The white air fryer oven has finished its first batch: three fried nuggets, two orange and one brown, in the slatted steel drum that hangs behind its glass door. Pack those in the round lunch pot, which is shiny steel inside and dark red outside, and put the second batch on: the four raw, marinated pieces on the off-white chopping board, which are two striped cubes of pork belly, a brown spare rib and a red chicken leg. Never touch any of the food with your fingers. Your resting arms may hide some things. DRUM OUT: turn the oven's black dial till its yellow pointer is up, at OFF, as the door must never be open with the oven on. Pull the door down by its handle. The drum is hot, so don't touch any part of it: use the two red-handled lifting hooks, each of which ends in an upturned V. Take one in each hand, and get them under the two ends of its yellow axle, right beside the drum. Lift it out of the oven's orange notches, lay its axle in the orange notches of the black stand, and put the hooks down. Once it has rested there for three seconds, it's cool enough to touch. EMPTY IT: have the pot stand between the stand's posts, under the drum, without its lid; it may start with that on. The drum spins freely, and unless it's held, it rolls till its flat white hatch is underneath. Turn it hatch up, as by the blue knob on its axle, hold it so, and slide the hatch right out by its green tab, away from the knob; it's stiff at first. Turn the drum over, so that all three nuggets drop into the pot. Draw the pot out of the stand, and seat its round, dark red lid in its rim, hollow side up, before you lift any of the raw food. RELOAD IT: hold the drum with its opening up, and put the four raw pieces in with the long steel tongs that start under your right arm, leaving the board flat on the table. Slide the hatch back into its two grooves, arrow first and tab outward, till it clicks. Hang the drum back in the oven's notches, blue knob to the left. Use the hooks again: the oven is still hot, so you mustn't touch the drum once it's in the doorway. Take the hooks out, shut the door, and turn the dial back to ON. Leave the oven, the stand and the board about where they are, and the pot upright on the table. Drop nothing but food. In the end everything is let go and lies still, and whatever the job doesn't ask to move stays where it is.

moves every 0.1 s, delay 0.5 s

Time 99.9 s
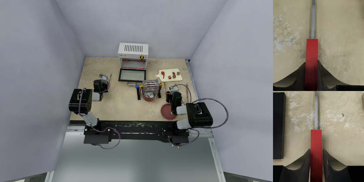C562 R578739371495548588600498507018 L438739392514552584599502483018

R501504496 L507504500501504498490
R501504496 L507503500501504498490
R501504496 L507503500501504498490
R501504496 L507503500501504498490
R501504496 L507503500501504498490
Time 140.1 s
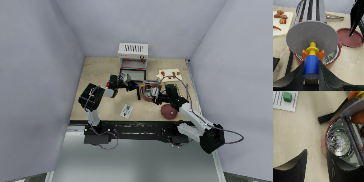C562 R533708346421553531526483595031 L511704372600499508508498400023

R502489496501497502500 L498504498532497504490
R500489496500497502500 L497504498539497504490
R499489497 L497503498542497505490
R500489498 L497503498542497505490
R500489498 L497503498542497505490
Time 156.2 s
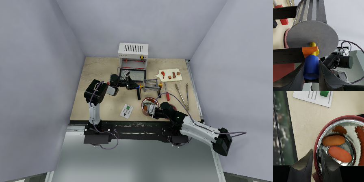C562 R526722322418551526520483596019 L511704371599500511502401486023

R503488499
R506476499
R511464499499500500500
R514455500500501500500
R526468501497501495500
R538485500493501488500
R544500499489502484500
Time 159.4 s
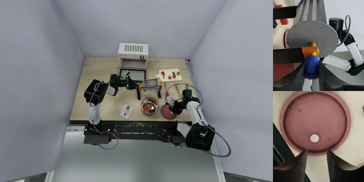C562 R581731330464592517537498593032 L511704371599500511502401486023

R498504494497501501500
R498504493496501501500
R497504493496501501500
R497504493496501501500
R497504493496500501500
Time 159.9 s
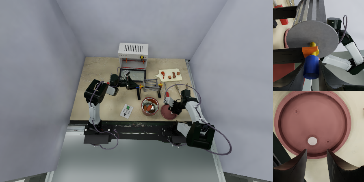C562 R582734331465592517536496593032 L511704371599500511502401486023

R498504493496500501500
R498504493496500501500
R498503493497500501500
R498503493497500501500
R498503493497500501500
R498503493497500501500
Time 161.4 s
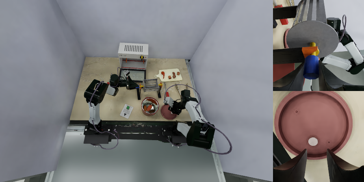C562 R582735331465592516536498593032 L511704371599500511502401486023

R499500498
R499500498
R498500498
R498506497
R497511496
R497514496
R497511500
R498509504
R499508505
R499509504
R499509504
R500507505
R500504505
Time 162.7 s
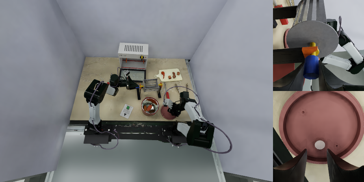C562 R581739328465593512536501593032 L511704371599500511502401486023

R499502504
R499500504
R499500502
R499500502
R499500502
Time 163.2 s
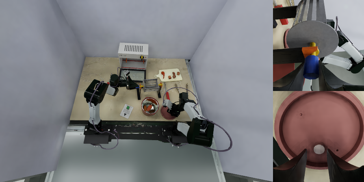C562 R581742328465593513536501593032 L511704371599500511502401486023

R499500502
hold
hold
hold
hold
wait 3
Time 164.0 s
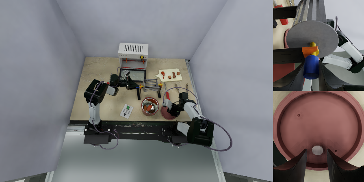C562 R581742329465593514536500593032 L511704371599500511502401486023

R500500500500500500468
R500500500500500500468
R500500500500500500479
R500500500500500500481
R500500500500500500481
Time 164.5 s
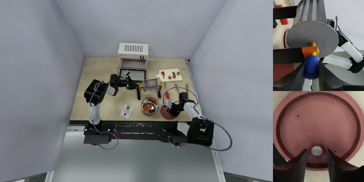C562 R581742329465593514536500593032 L511704371599500511502401486023

R500500500500500500481
R500485499
R500471499
R499457500
R498447503
R494439500
R490434495498500501490
R483430493497501502490
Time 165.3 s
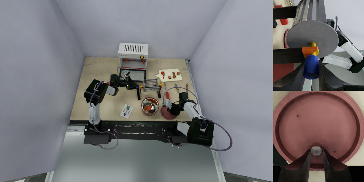C562 R581742329465593514536500593019 L511704371599500511502401486023

R479429492497502502490
R470447491497502502490
R464463492497503502490
R463478493497505502490
R463488500499507502490
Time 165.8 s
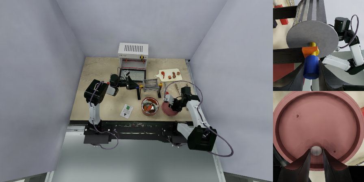C562 R578722332465592518535496594019 L511704371599500511502401486023

R462493509502508502490
R459498515505508502490
R457500519507508503490
R459501520508508504490
R464502520508508504490
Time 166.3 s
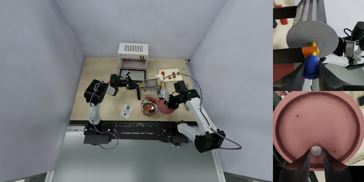C562 R564707330461591512530500596019 L511704371599500510502401486023

R470502518507508504490
R478500516506507503490
R483501515506506503490
R486503514506504503490
R487504513506503502490
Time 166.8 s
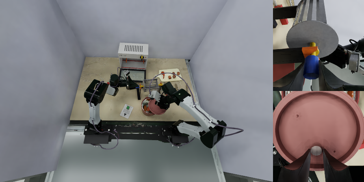C562 R549709330461591513531500595019 L511704371599500510502401486023

R488504512505502502490
R488502512505502502490
R489502512505502503490
R490502511506502503490
R490502511506502502490
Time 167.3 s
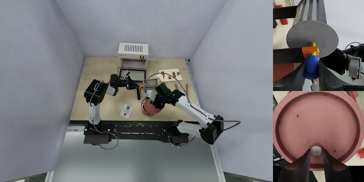C562 R542711332460590516534499594019 L511704371599500510502401486023

R492499510505502502490
R494497511505502502490
R496496511505502502490
R497495510505502502490
R497496510505501502490
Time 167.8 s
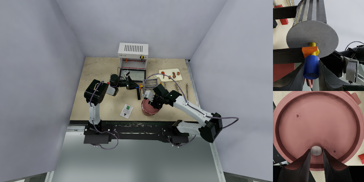C562 R539714333459590516535499594019 L511704371599500510502401486023

R497496509504501502490
R497496509504501502490
R498496509504501501490
R498496509505501501490
R498496509505501501490
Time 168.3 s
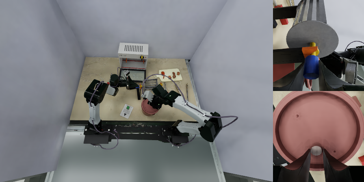C562 R538715333459590517535498594019 L511704371599500510502401486023

R497495509504501502490
R497495509504501502490
R497495509504501502490
R498495509504501501490
R498495509505501501490
R498496508504501501490
R497495508504501502490
R497496508504501502490
R498496507504501502490
R498496507503501501490
R499496506503501501490
R499496506503501501490
R499496506503501501490
R499496506503501501490
R499496506503501501490
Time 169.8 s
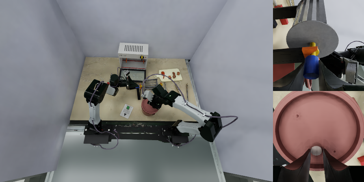C562 R538715334459589518536497593019 L511704371599500510502401486023

R499496506503500501490
R498497505503500501490
R498497504
R499497503
R499498503
R499498502
R499497502
R500498502
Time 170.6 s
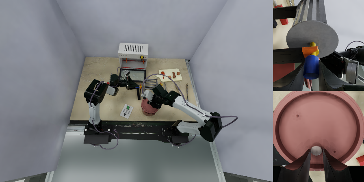C562 R538715334459589519536496593019 L511704371599500510502401486023

R500498502
R500498502
R499498502
R499498502
R499498501
R499498501
R500498501
R500498502
R500498502
R499498501
R499498501
R499498501
R500498502
R500498501
R500498501
R499498501
R499498501
R500498501
R500498502
R500498502
R499498501
R499498501
R499498501
R500498501
R500498501
R499498501
R499498501
R499498501
R500498502
R500498502
R500498502
R499498501
R499498501
R499498501
R500498501
R499498501
R499498501
R499498501
R500498501
R500498501
R500498501
R499498501
R499498501
R499498501
R500498501
R499498501
R499498501
R499498501
R500498501
R500504500499499498490
R500508500497499497490
R500510500497499496490
R500512500496499496490
R500511499496499496490
R500508500497500497490
R500508499497500497490
R500508499497500497490
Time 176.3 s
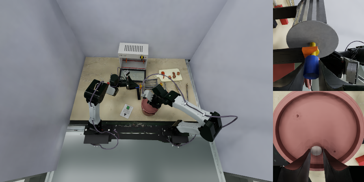C562 R537715335459589519536496593019 L511704371599500510502401486023

R501509499496500497490
R501511499496500496490
R501508499496500497490
R500505499497499498490
R500503499
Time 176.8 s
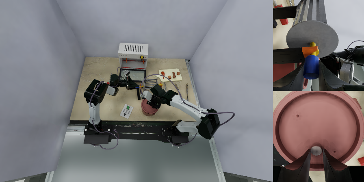C562 R538718335463591516535498594019 L511704371599500510502401486023

R500503499
R500503499
R500503499
R500503499
R500503499
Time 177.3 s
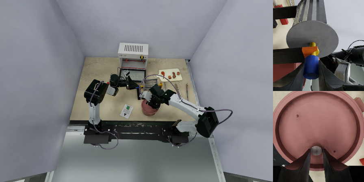C562 R538720335465593514535499594019 L511704371599500510502401486023

R500503499
R501503498
R501502498
R502503498
R502503498
R502503498
R502502498
R502502498
R502502498499500499515
R502502498499500499515
R502503498499501499514
R502502498
R503502498
R502502498
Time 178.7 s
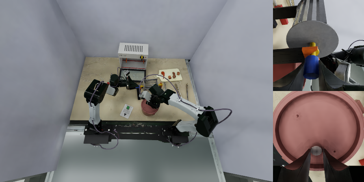C562 R537720335465593513535500594019 L511704371599500510502401486023

R502502498
R503488498
R503475497
R512464502501505500500
R522458506504509502500
R538469508506514504500
R547478508508517505500
R537488505506513504500
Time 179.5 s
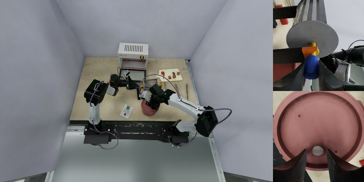C562 R537720335465593513534500594033 L511704371599500510502401486023

R537503502505512504508
R537512504505513504508
R531512503504511504506
R531507509508512506507
R528506513510511508506
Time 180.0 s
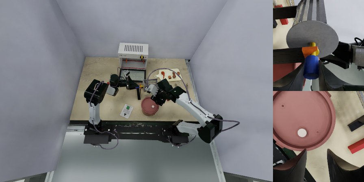C562 R546707341462588527549494587033 L511704371599500510502401486023

R523508510509509507505
R527508512510510508507
R526507515512510508507
R522507513510508508505
R525506514511509508507
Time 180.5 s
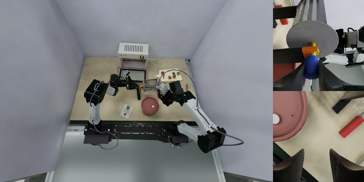C562 R561709344466585540565490576044 L511704371599500510502401486023

R525505516512509508507
R520505514511507508505
R524505515512509508507
R525504518514509508506
R521504515512507507505
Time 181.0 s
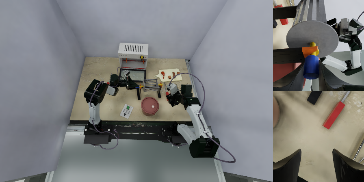C562 R575713348470578555579488560053 L511704371599500510502401486023

R525505517513509507507
R526504519514509508507
R521504516512508507505
R526504517513510507507
R527503520514511508506
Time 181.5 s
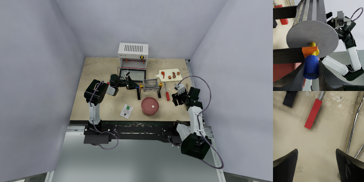C562 R588716352476570568590489543065 L511704371599500510502401486023

R523502517513510508505
R526500517513511508507
R523498518514510507507
R522498517513509507505
R517499512511508506500
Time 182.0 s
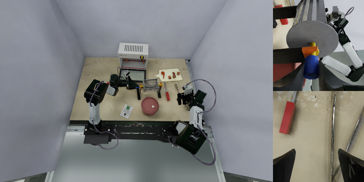C562 R600720356484561578596491528075 L511704371599500510502401486023

R510499511509505504500
R504502510508503503500
R501506508506502503500
R500507506505501503500
R501505506505501502500
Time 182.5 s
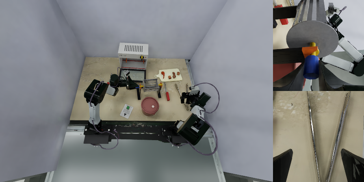C562 R612724361493552585599496511083 L511704371599500510502401486023

R501503506505501502500
R500504504505502502500
R500504503504502503500
R499503502504501502500
R499500502503501502500
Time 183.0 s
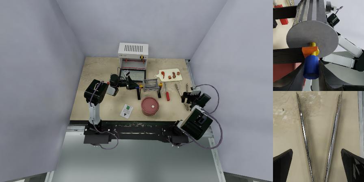C562 R615726364496548588600497506083 L511704371599500510502401486023

R498498500503501502500
R497498500503501502500
R496499499502500502500
R496500498
R496500498
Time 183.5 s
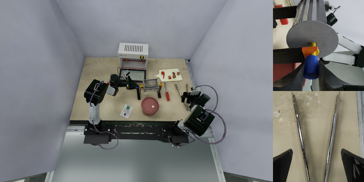C562 R616729365497546589600497505083 L511704371599500510502401486023

R496500498
R496500498
R496500498
R495500498
R495500498
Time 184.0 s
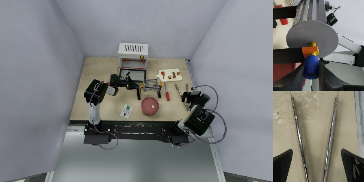C562 R617728366498544590600497504083 L511704371599500510502401486023

R496500499
R497498500
R498498500
R498498500
R498498500
R498498500
R498498500
R498498500
R498499500
R498499500
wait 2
R500498500
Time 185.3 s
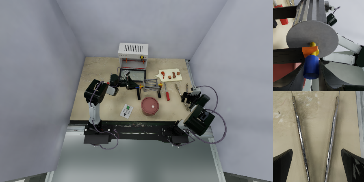C562 R616729365497544590600498504083 L511704371599500510502401486023

hold
R500505504
R500511508
R500517510500499500500
R501520510
R501512509
R502508508
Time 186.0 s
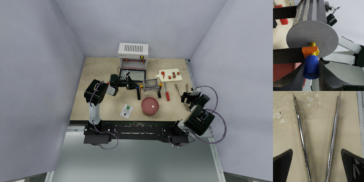C562 R616729365496544590600499504083 L511704371599500510502401486023

R502507506502500497500
R502509505
R501508503
R501507504
R501506505
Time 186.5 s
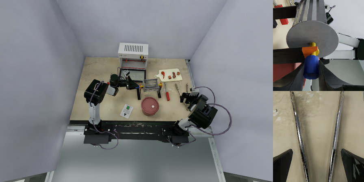C562 R616735367495544590600501505083 L511704371599500510502401486023

R500510504
R500510503
R501507502
R501504502
R501502502
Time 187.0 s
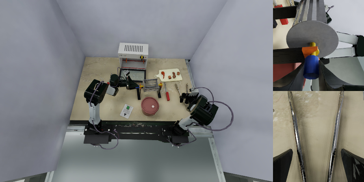C562 R616737369495543590600500506083 L511704371599500510502401486023

R501503501
R500504501
R500504501
R500504500
R500504500
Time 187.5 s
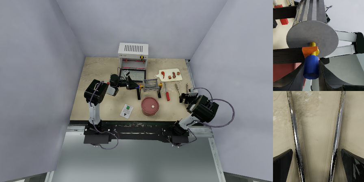C562 R616739369495542591600499506083 L511704371599500510502401486023

R500504500
R500504500
R500504500
R500504500
R500503500
R500502500
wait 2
R500501500500500500460
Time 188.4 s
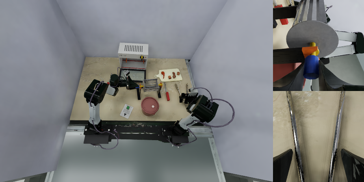C562 R616739369495542590600499506083 L511704371599500510502401486023

R500501500500500500460
R500501500500500500471
hold
hold
hold
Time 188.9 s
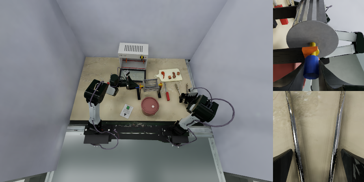C562 R616740369496543590600499505078 L511704371599500510502401486023

hold
R500487500
R499474500
R498461501
R498452505
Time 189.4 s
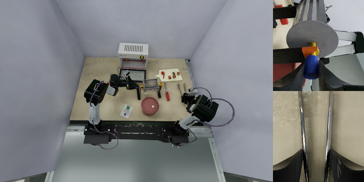C562 R616740369496543590600499505045 L511704371599500510502401486023

R490458516498499500500
R481468523494499501500
R478478523492499502500
R478483524492501501500
R481482526493502500500
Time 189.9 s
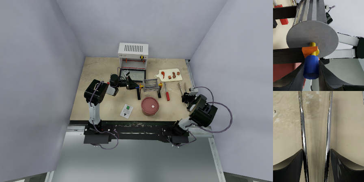C562 R615734369496543590600498505045 L511704371599500510502401486023

R481479529494502499500
R480478532495502499500
R481480532494502499500
R481483530494502499500
R480482531494502498500
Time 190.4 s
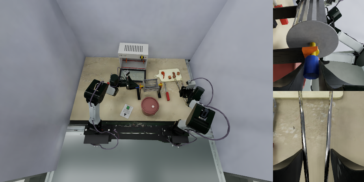C562 R606725377491548587599499511045 L511704371599500510502401486023

R479480532494502498500
R479480531495502498500
R480479530495502498500
R483481527496503498500
R485482524496503498500
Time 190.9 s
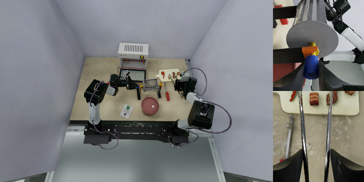C562 R595721388488555582599499515045 L511704371599500510502401486023

R488483521497502499500
R493485515498502499500
R496489513
R497492511499502499500
R496492512
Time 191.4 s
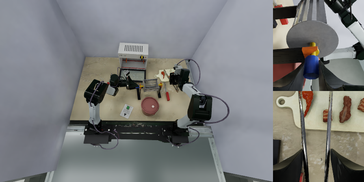C562 R585717399487562578598498517045 L511704371599500510502401486023

R496491514
R497488514
R497488514503501499500
R497487515503501499500
R498485514503501499500
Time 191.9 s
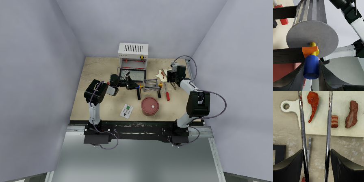C562 R581718403488566574598499517045 L511704371599500510502401486023

R500484513504501500500
R502483510504501500500
R502484510504501500500
R502483510504501500500
R502483510504501500500
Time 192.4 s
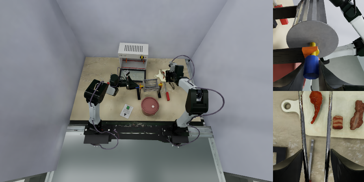C562 R578721405488568572598499518045 L511704371599500510502401486023

R502483510504501500500
R502483510504501500500
R502483510504501500500
R502485508503501500500
R502491505
R502497500
R502500499
R502500499
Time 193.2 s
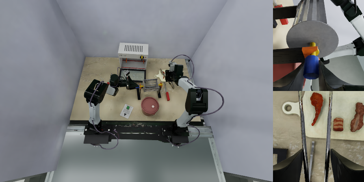C562 R578720406488567573598498518045 L511704371599500510502401486023

R502500499
R502499499
R502499500
R502499500
R502499500
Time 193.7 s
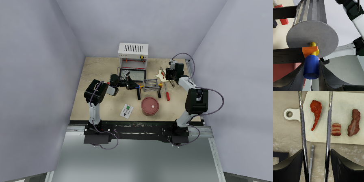C562 R578717408488566574598498518045 L511704371599500510502401486023

R503499500
R502499500
R502499500
R502499500
R502499500
R502499500
R502499500
R502506500498501499500
R501513499495500499500
R500519499494500499500
R500523497493500499500
R500519496494500499500
R501515497495500500500
R500511498497500500500
R500511498497500500500
R499510498
R500511498497500500500
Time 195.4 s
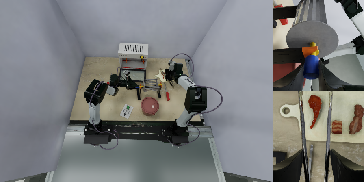C562 R579722408489570571599498517045 L511704371599500510502401486023

R500512498497500500500
R500510498
R500507498
R500504499
R500503499
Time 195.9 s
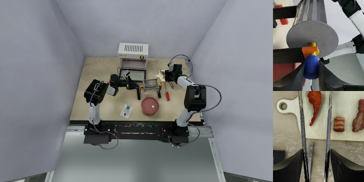C562 R579725407489572568599499517045 L511704371599500510502401486023

R500503499
R500503499
R500503499
R500503499
R500503499
R500502499
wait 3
R500501499500500500460
